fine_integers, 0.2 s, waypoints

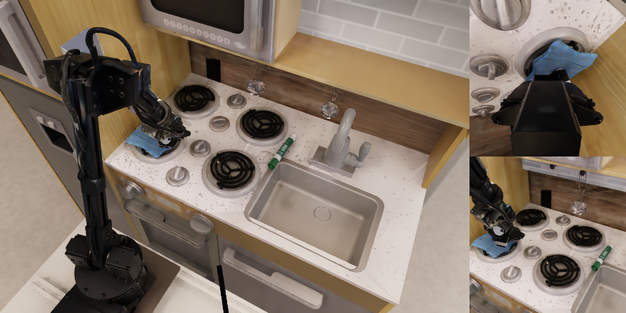R 321 147 48, 42 52 -74, -49 82 30, 43. Camera -88 -266 644, 55 31 -78, 49 -87 -1
32109,14695,4781,-5288,24455,5968,4277

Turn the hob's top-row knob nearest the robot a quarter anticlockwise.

30964,13873,5156,664,25734,5842,3590
